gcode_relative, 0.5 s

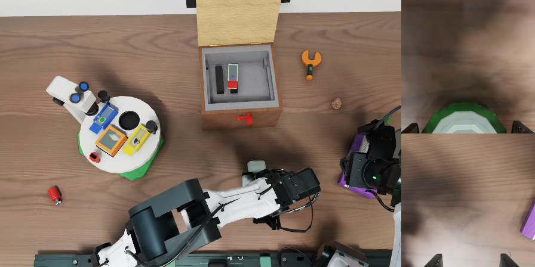R 216 -288 180, 45 15 -88, -6 -98 -20, 30. L 221 -108 26, 45 2 -89, -4 100 0, 50. Camera 19 23 914, 35 2 -94, 0 -100 -2

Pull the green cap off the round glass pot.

T1 G91 G1 X0.0 Y0.0 Z0.0 A0.0 B0.0 C0.0 S30.0
T2 G91 G1 X0.6 Y-1.5 Z-0.1 A-0.2 B-0.2 C-0.3 S38.1
